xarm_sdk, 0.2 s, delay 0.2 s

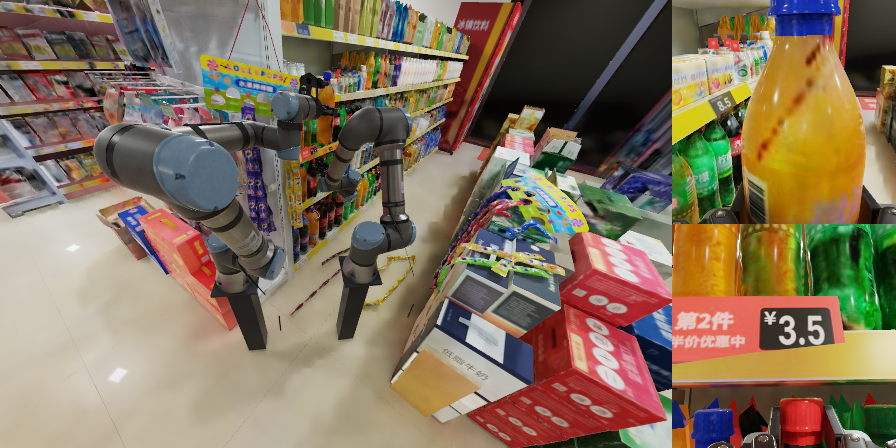R 639 -87 805, 65 67 37, 72 -70 -1, 31. L 390 -114 1139, 84 -50 -19, -51 -86 0, 69. Camera -576 3 1346, 75 -17 -63, -14 -99 9
right.set_servo_cartesian([638.8, -86.7, 804.5, -1.1, -68.6, -133.2])
right.set_gripper_position(305)
left.set_servo_cartesian([390.4, -114.3, 1138.7, -179.9, -78.9, -31.1])
left.set_gripper_position(668)

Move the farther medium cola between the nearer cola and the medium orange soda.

right.set_servo_cartesian([612.0, -111.3, 807.9, -0.8, -68.2, -133.5])
right.set_gripper_position(4)
left.set_servo_cartesian([390.5, -114.4, 1138.6, -179.9, -78.9, -31.0])
left.set_gripper_position(282)
